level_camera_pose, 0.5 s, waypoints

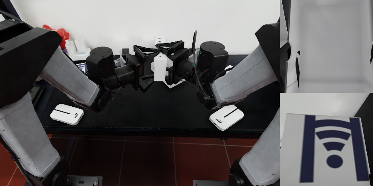R 55 376 473, -67 11 73, 10 99 -7, 88. L 33 378 439, 87 8 49, 5 -100 7, 98. Camera 519, -3 76 65, 100 4 0
R514594368433511573510599493088 L508594360587508549505400507098

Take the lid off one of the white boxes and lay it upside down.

R514593368432511573509599494082 L511595358588508547505400507098
